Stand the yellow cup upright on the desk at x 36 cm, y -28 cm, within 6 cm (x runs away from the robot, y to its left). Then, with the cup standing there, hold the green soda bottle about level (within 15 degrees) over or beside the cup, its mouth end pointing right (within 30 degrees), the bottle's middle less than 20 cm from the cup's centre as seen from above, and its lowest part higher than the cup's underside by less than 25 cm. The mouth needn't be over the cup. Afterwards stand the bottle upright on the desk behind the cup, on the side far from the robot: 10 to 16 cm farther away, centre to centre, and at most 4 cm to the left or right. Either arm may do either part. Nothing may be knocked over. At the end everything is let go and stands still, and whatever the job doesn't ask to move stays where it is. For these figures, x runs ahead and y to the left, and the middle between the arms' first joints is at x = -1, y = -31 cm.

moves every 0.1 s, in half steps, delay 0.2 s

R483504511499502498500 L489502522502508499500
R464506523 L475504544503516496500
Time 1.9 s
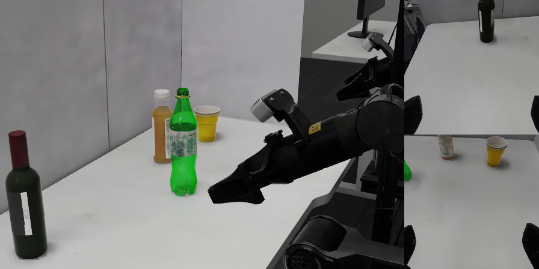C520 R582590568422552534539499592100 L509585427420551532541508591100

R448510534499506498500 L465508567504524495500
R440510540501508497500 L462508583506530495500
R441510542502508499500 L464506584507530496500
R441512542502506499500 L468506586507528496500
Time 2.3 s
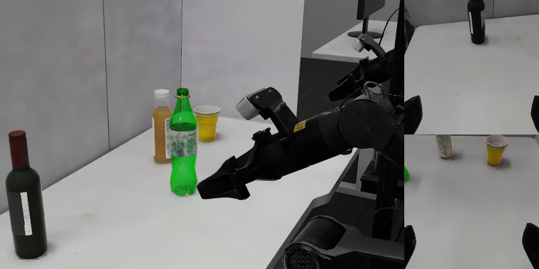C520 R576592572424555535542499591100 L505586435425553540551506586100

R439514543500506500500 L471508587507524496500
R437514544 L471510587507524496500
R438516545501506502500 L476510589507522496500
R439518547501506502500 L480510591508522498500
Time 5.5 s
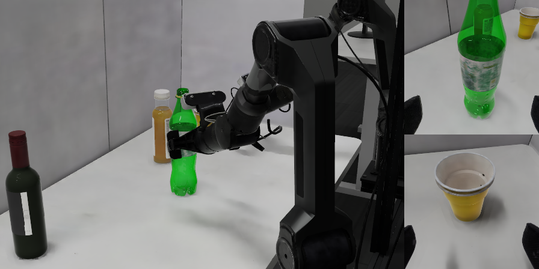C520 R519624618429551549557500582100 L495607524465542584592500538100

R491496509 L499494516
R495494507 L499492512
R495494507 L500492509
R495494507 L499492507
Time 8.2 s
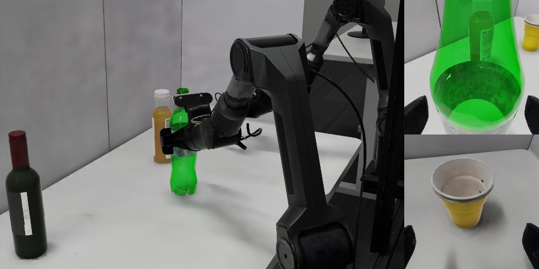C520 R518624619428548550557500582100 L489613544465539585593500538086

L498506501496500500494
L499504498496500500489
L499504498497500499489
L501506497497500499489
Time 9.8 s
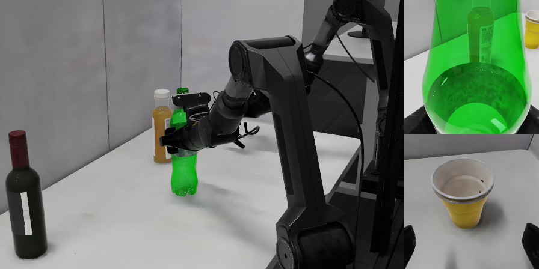C520 R518624619428548550557500582100 L488614546466541585593500537063

L497480499
L497480499
L497480499
L497480499
L497482499
L497482499
L496482502
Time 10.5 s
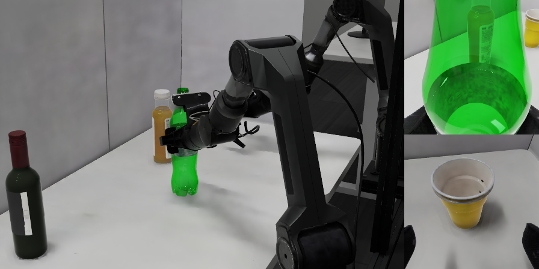C520 R518624619428548550557500582100 L489614545466542584593500537063

L496482502
L496482502
L496482502
L496482502
L496482502
L496484502
L496484502
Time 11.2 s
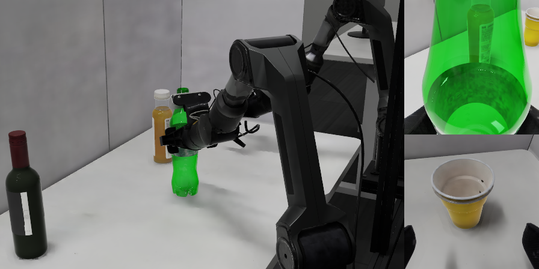C520 R518624619428548550557500582100 L489614545467543584593500537063

L496486502
L496486502
L496486502
L496488502
L496490502
L496492502
L498494501
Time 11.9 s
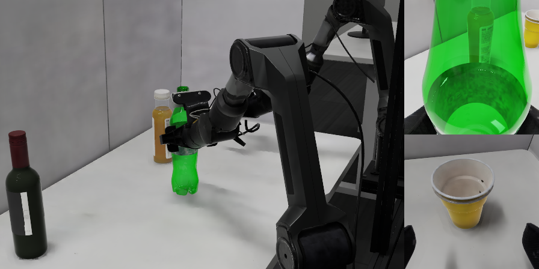C520 R518624619428548550557500582100 L489613545466542584593500537063

L498494501
L499494503
L499494503
L498494501
L496494502
L496496502
L498496501
L499494503
L499494503
R482510509 L496496502
R464520517 L496494502
R442532527 L498496501
R431540536500498500500 L499496503
R434538534500498500495 L499494503
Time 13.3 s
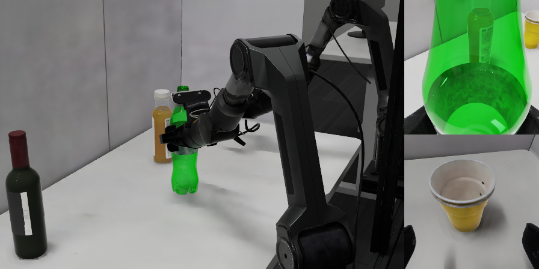C520 R515626621428548550557500582100 L489613545466542584593500537063

R443536529499498498495 L496494502
R456532520497498499492 L496496502
R467528515496498497492 L498496501
R479522506496498497492 L499494503
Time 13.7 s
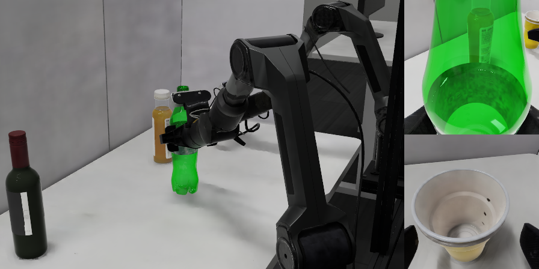C520 R506631627428547551557500582094 L489613545466542584593500537063

R489516501498500496492 L499494503
R495512498498500496492 L496496502
R495512498496500497492 L496494502
R495512498496500497492 L498494501
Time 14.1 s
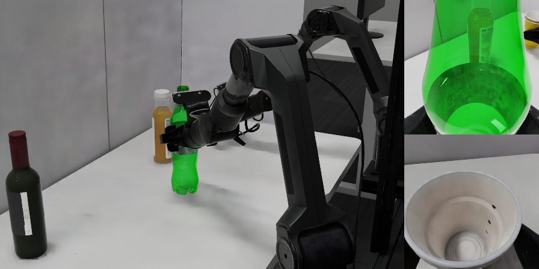C520 R503633629427547550557500582081 L489613545466542584593500537063

R495510498496500497492 L499494503
R495510498498500496492 L499496503
R495510498498500496492 L496496502
R495510498497500499492 L496494502
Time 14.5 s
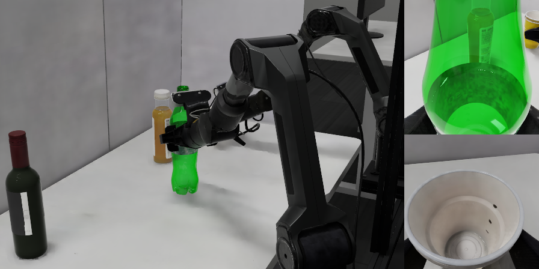C520 R503633629427547550557500582069 L489613545466542584593500537063

R495510498497500499492 L499496503
R495510498497500499495 L499494503
R496510500499500498495 L496494502
R495494494499500498506 L496496502
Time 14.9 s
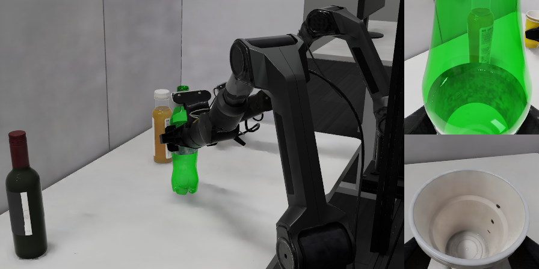C520 R503633629427547550557500582064 L489613545466542584593500537063

R495480489 L499496503
R494462485 L499496503
R494448480 L498496501
R496466484 L496496502
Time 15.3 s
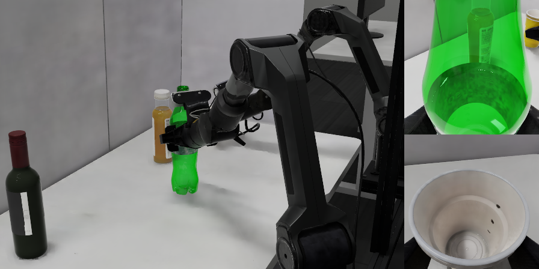C520 R502631628427547550557500582064 L489613545466542584593500537063

R498488487 L496494502
R500504491 L499496503
R499506494 L499496503
R499506494 L496496502
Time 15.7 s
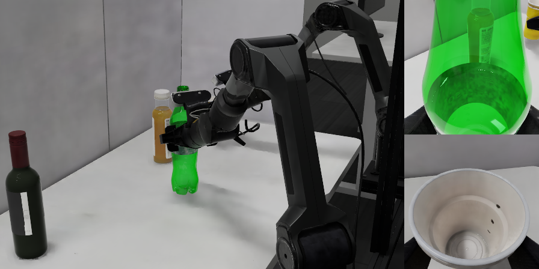C520 R502625627427547550557500582064 L489613545466542584593500537063

R499504494 L496496502
R499504494 L496494502
R499504494 L499494503
R499504494 L499496503
R499504494 L499496503
R497504495 L496496502
L496494502
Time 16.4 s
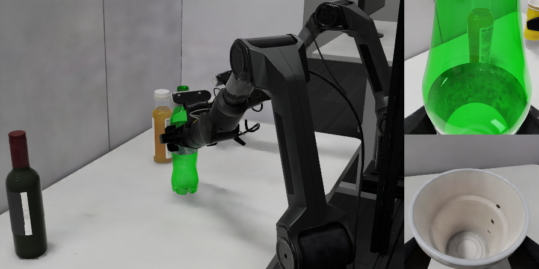C520 R502625627427548550557500582064 L489613545466542584593500537063

L496496502
L499496503
L499496503
R495498473500494500500 L499474503
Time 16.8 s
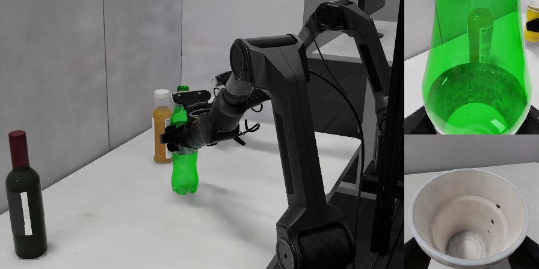C520 R502625626428548549557500582064 L489613545466542584593500537063

R492496446500488500500 L496452502
R492496423500484500500 L487438489501496502500
R490496415500482500500 L476434476503494501500
R489492413501480502500 L469434466503490501500
R491492444502486504500 L476458474502492499500
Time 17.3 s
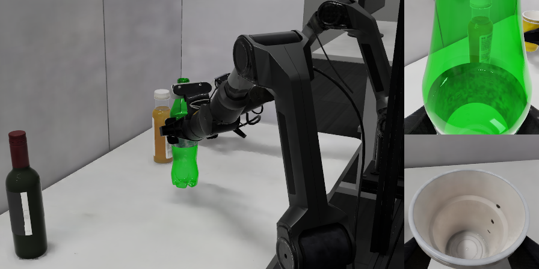C520 R501626617426550544551500586064 L489607544466542584593501537063

R491492444502486504500 L473480460500490500500
R490492433502484504500 L466496443497488499500
R489492418502480504500 L459500429497484499500
R492492437502484504500 L465498446499488498500
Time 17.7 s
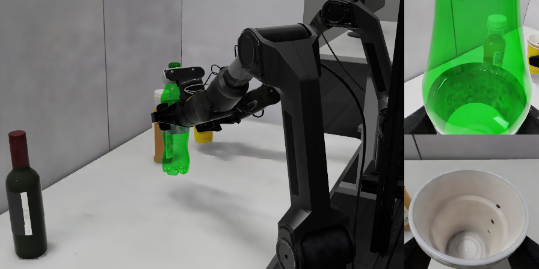C520 R500625604422550536542500591064 L483599537461540583591501542063

R490492437500484504500 L464496447500486500500
R489492431501482506500 L461498441502486499500
R487492417500480504500 L460502431503484501500
R490492437502484504500 L466502448503486501500
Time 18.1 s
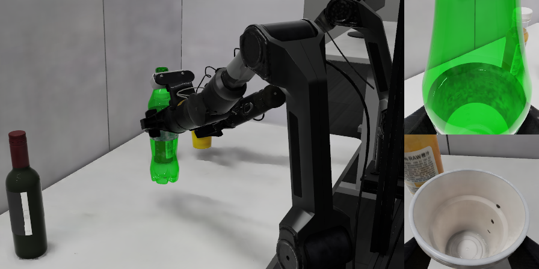C520 R499625594419550530535500594064 L478598528455542579587501549063

R489492436502484504500 L466500448503486501500
R488492429500484504500 L464498442503486501500
R485492418500480504500 L463498433503484501500
R489494440502486504500 L471500452503488501500
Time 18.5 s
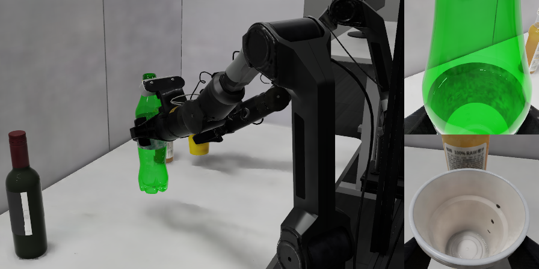C520 R497625582416550521525501597064 L472599517449542575583501556063

R488494441502486504500 L476500463503490501500
R488494432502484504500 L479500468503492501500
R484494421500480504500 L480500465503490501500
R488496441500484504500 L485500476503492501500
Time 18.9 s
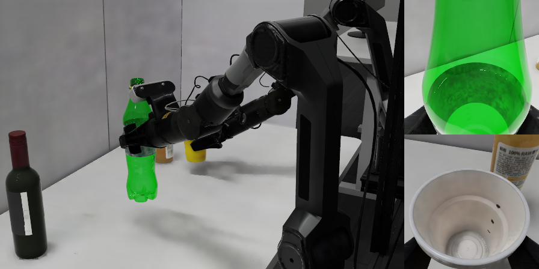C520 R495624570414550513515500599064 L467599509443542571579501562063

R485496440499484503500 L491498487
R482498430499482503500 L494498496
R481500415499480503500 L496498500
R485504436501484502500
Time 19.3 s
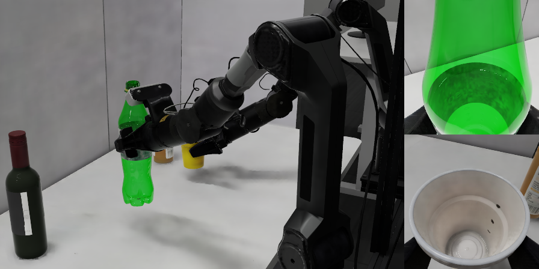C520 R493624559413549505505500600064 L466599505441541569577501564063

R488510437500484500500
R485512431500484500500
R484512416500480500500
R486514411500478500500
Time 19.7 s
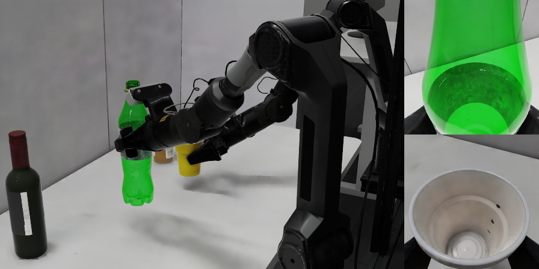C520 R492624548413549496496500600064 L466599505441541570577501564063

R487514412500480500500
R488514429500484500500
R490520437500486500500
R491522448500488500500
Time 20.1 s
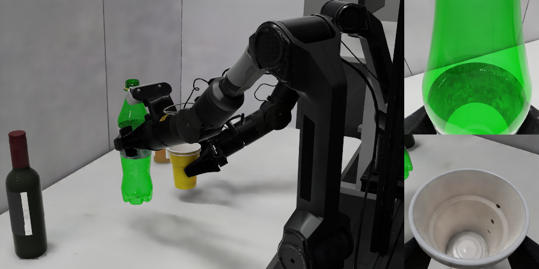C520 R490625533413548486484501599064 L465599505441540570576500565063

R492522454500488500500
R491514469500492500500
R492516480
R494520488
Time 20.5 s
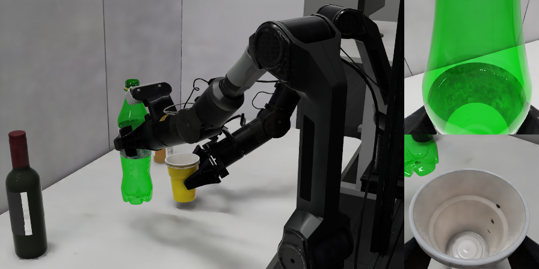C520 R489629525415549480477500597064 L465599505441540570576500565063

R495522489
R493518490499498503500
R492514493
R493512495
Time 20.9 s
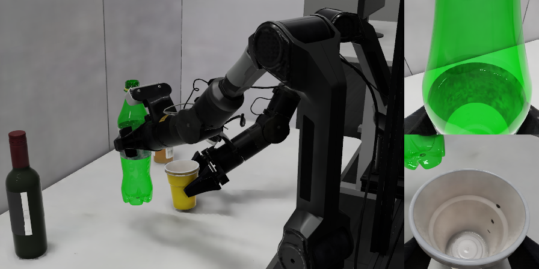C520 R489632523416550479476500597064 L465599505441540570576500565063

R494518496
R495520496
R498518496498498501536
R500518496499498498536
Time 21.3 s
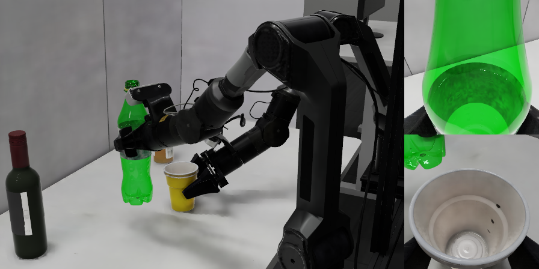C520 R488632523415548479476500597064 L465599505441540570576500565063

R499514498500498500522
R497508499
R497506499
R497504499
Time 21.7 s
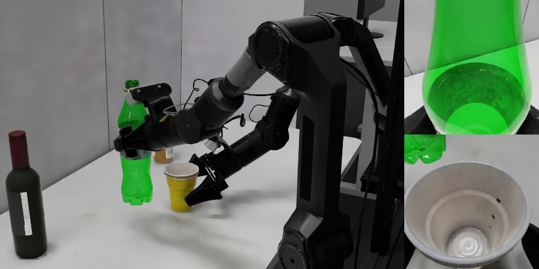C520 R489634523416549479476500597099 L465599505441540570576500565063

R497504499
hold
hold
hold
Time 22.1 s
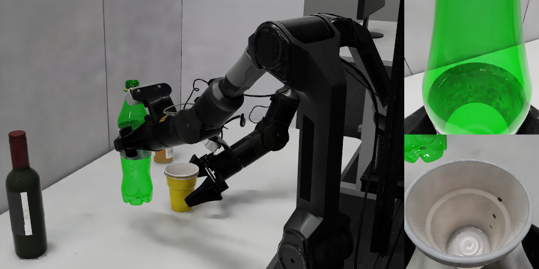C520 R489635523415549478475500597099 L465599505441540570576500565063

hold
hold
hold
hold
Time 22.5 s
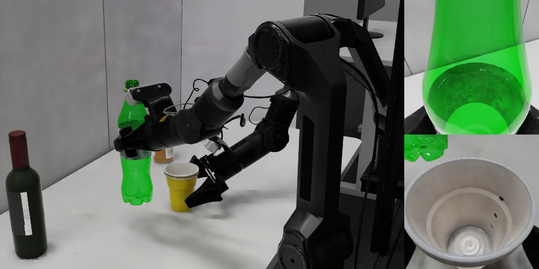C520 R489635522415549478475500597099 L465599505441540570576500565063

hold
R523486506 L501500497489506501500
R547474512 L500502496479510504500
R567460517501500497500 L501504493473514505500
R573450519 L503500492470514507500
R575448520503502496500 L503494492470514507500
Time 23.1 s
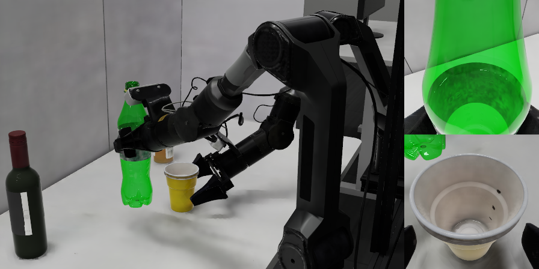C520 R493633524416549478475500597099 L465600504442545569578504563063

R557468514502502495500 L502492495479510506500
R559472515503502492500 L503492492479510506500
R567468517503502489500 L503494492477512507500
R579462518503502489500 L504494491472512507500
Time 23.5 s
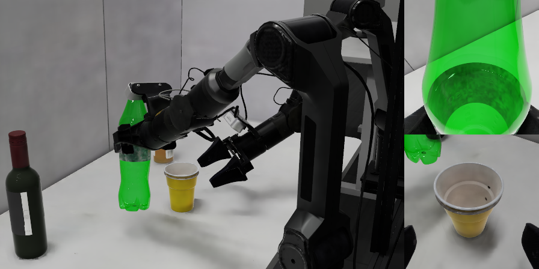C520 R502624526415548478475500597099 L466601504446553566582514556063

R563474513504500491500 L503492492479510506500
R564476515504500491500 L504492491475508508500
R572474517503500489500 L504494491472510507500
R579470518502500490500 L505494488469508509500
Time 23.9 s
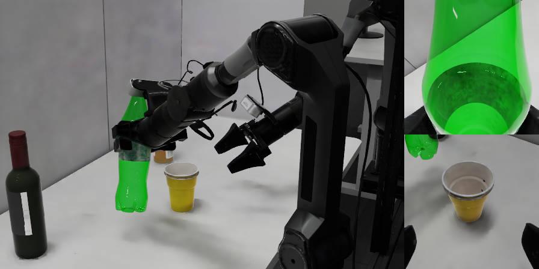C520 R512617529416551480476500597099 L466601503448559562584523548063

R582472519502498490500 L510496488463510510500
R579476518500498491500 L511498487461510511500
R560486512501498493500 L507496487469508509500
R550492510501498493500 L508500485465508511500
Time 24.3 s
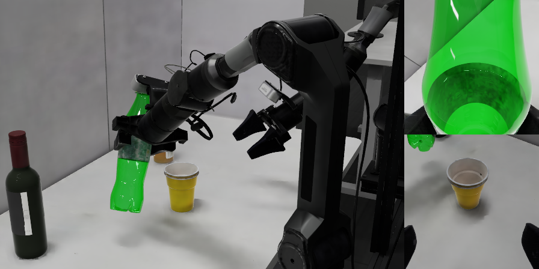C520 R524609532417553480476500597099 L467601501449567553586536537063

R546494510501496493500 L508502485457508513500
R537500506501496493500 L511506483450510517500
R523506502501498493500 L511508481448508518500
R514510502 L511512478447506518500
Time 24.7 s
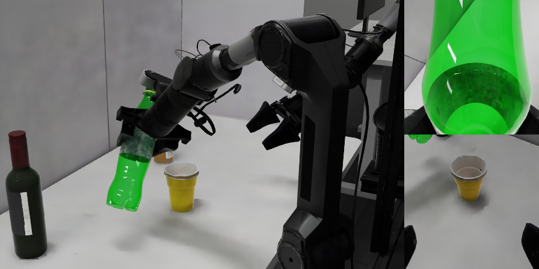C520 R529607533418553479475500597099 L468600501447572546585546526063

R512510501 L510512477447504518500
R511508499 L510510475446504521500
R511508499 L506508472447502523500
R511508499 L506506472445502524500
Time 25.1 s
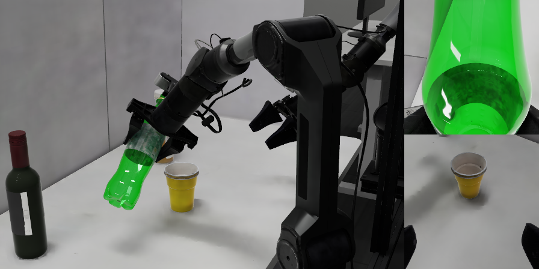C520 R531607534418554479475500597099 L471602501443576531581558507063

R511508499 L505504470446502526500
R511508499 L501500470458500519500
R511508499 L500496469459498521500
R511508499 L501496468456498523500
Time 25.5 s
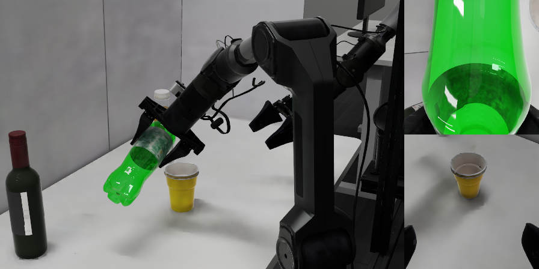C520 R530607534418554479476500597099 L474604500437576517575565489063

R511508499 L500494469462498522500
R511508499 L497494468465496520500
R511508499 L495492469467496519500
R509506500 L493490470472496516500
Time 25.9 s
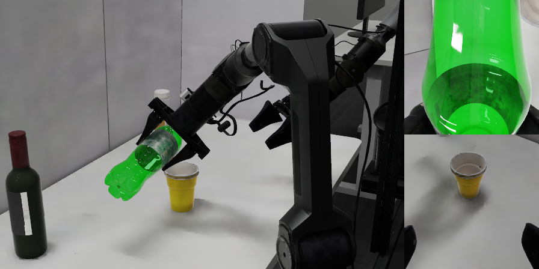C520 R531607534419554479476500597099 L476605500432573509570568477063

R506504499 L491488469478494514500
R504502498 L489486470483494511500
L487486471483492511500
L487486471485492510500
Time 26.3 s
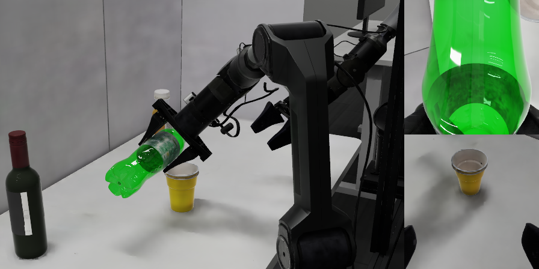C520 R532607534419555479475501597099 L476605500430571505567568472063

L489486470486492512500
L489488470485492510500
L489488470485492510500
L489488470485494510500
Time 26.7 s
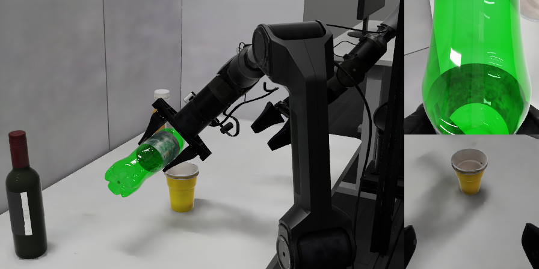C520 R532607534419555479475501597099 L476605500430571505567568471063

L489488470485492510500
L489488470485492510500
L489488470485492510500
L489488470485492510500
L485488479494492505500
L482488491506492499500
L478490509520492492500
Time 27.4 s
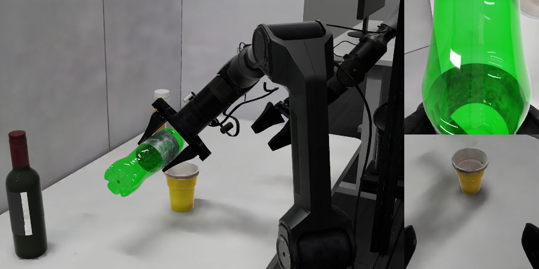C520 R532607533420556479475501597099 L476605500429571503567568471063

L477492521533492485500
L476492528540492482500
L478490532544492480500
L479486533545490479500
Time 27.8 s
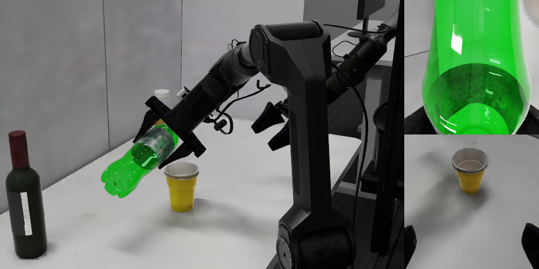C520 R532607533420556479475501597099 L473604503433573510571568479063

L479484538545490479500
L480484540547490478500
L481484541548490480500
L480486544548490480500
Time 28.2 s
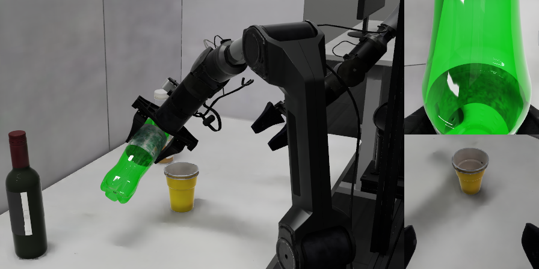C520 R532607533420556479475501597099 L470604509441577525579561497063

L481486546548490480500
L480488549550490479500
L481488550550490479500
L481486550551490481500
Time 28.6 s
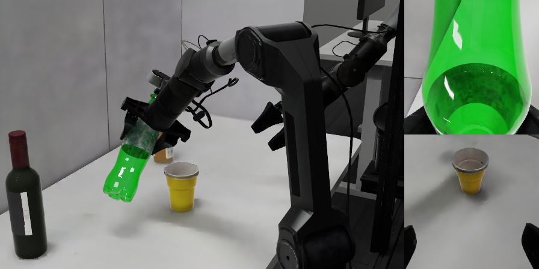C520 R532607533420556479475501597099 L466604516449575542585549517063

L482482552552490482500
L482480552554490483500
L482482552554488483500
L484486551553486484500
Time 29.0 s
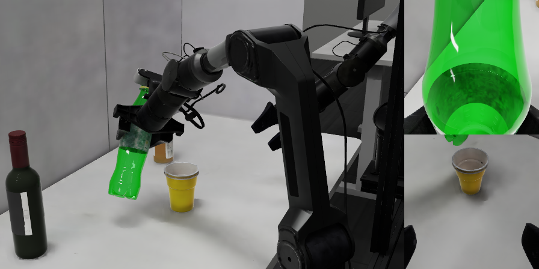C520 R532607533420556479475501597099 L464604523453569555588536530063

L483490549553484484500
L484492548553482484500
L484490548555480485500
L484496540548480489500
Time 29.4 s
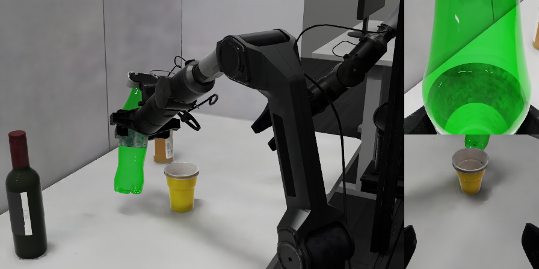C520 R532607533420556479475501597099 L462605531455557568588520542063

L484502531541482492500
L492508520528488497500
L497512511520494499500
L498500505513496500500
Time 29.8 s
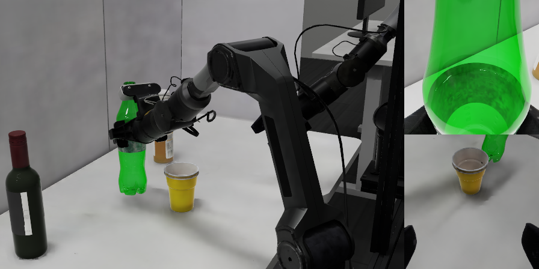C520 R532607533420556479475501597099 L460609537451546574585505553063

L497498504513496500500
L495496503512496501500
L495492503513496503500
L496496502512496501500
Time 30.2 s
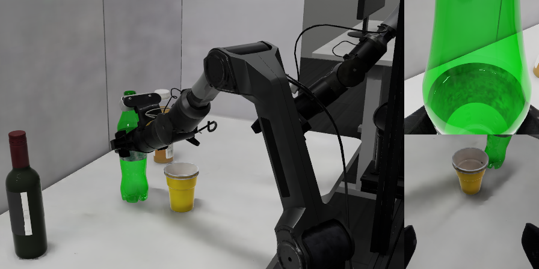C520 R532607533420556479475501597099 L460614537451545575584503554063

L498502501509496500500
L497506499508496498500
L499510498505496497500
L501516497505496497500
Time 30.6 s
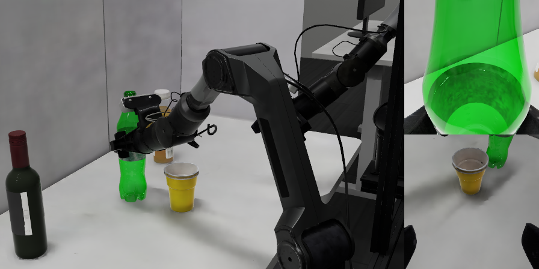C520 R532607533420556479475501597099 L459614538450542576584503554063

L500518496505496497500
L502518495
L502518495
L504516494500498496500
